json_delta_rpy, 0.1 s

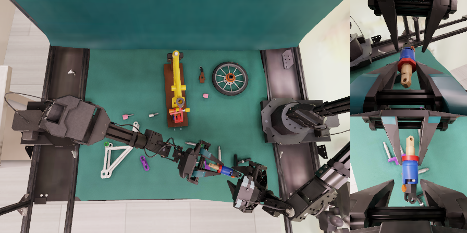R -213 -186 141, 34 42 -84, 92 -32 21, 44. L -189 -145 129, -33 -94 -2, -93 33 -17, 27. Camera -150 25 793, 22 -2 -97, 0 -100 2

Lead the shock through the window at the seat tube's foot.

{"right": {"position": {"x": 0.5, "y": 0.1, "z": -0.5}, "grip": 0.73}, "left": {"grip": 0.00}}
